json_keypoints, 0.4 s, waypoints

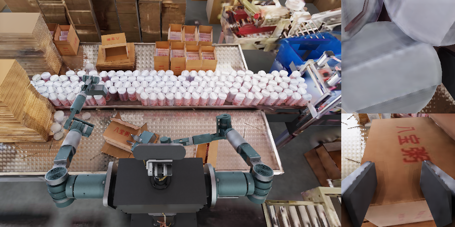R 364 202 165, 45 79 -41, 87 -50 0, 40. L 746 480 123, 26 0 -97, 1 -100 0, 73. Camera -179 -14 1314, 54 -3 -84, -2 -100 2
{"right": {"points": [309.3, 107.3, 214.1, 337.6, 217.3, 165.1, 389.9, 187.3, 165.0]}, "left": {"points": [714.8, 480.0, 238.8, 746.0, 433.6, 122.9, 745.5, 526.5, 122.8]}}

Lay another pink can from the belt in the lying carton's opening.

{"right": {"points": [309.1, 107.6, 213.7, 337.9, 216.4, 162.4, 389.6, 186.1, 162.2]}, "left": {"points": [714.8, 481.3, 238.9, 745.7, 463.0, 122.9, 745.5, 501.2, 123.1]}}
